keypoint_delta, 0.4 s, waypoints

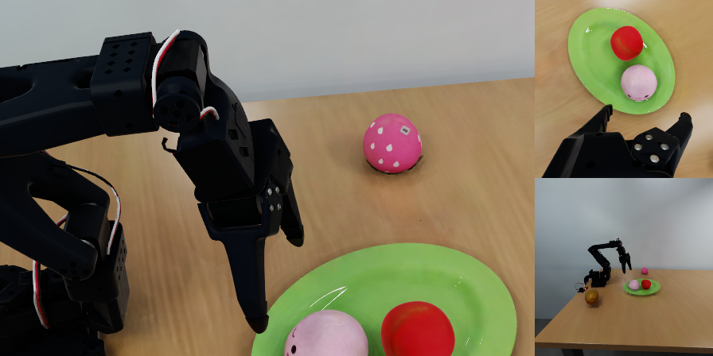R 14 350 299, 40 92 0, -25 11 -96, 71. Camera 459, 0 68 73, 100 0 0

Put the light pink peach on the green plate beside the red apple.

R500499501501498504500499495
